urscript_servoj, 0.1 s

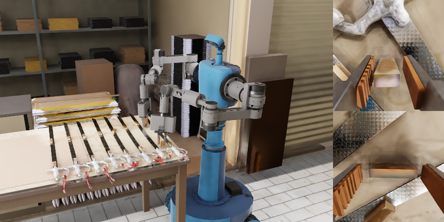R joints -1 83 -68 -90 -89 94, 416 -172 25, -2 1 -100, 56 83 0, 53. L joints -2 91 -68 -81 97 -123, 420 158 33, 13 17 -98, 81 -59 1, 26. Camera 950 1673 806, -32 -88 -34, -94 35 0
servoj([-0.0220, 1.4423, -1.1832, -1.5705, -1.5602, 1.6481]) # right
rq_move(55) # right
servoj([-0.0328, 1.5961, -1.1879, -1.4140, 1.6983, -2.1504]) # left
rq_move(159) # left

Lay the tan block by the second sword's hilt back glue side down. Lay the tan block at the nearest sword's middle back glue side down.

servoj([-0.0179, 1.4725, -0.9824, -1.4084, -1.5775, 1.4866]) # right
rq_move(59) # right
servoj([0.0122, 1.6939, -1.1711, -1.2701, 1.7811, -2.2046]) # left
rq_move(161) # left
